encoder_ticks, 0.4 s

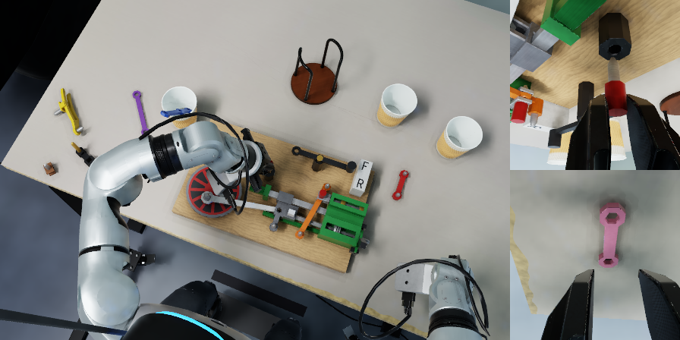R joints -93 -81 117 11 0 8 54, 281 -342 56, 9 -33 -94, 97 23 1, 26. L joints -82 46 -63 10 88 -63 -11, 349 58 97, 38 -30 -87, 64 77 0, 12. Camera 61 -52 944, 30 14 -94, 43 -90 0
989,1130,3382,2172,2045,2135,2664,26,1117,2566,1331,2161,3049,1327,1917,12

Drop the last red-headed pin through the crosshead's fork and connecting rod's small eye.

989,1130,3382,2172,2045,2135,2664,27,1122,2567,1379,2034,2776,1318,1615,0
